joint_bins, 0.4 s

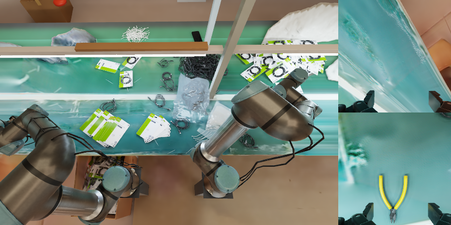R joints 38 -68 102 -125 -89 -40, 472 -636 94, 3 0 -100, 20 98 0, 87. L joints 146 -83 110 -147 -91 1, 239 848 242, 29 41 -86, -82 57 0, 88. Camera -97 -4 1089, 46 2 -89, 1 -100 -1

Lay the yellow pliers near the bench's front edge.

127 128 128 128 130 127 255 128 128 128 128 128 128 255
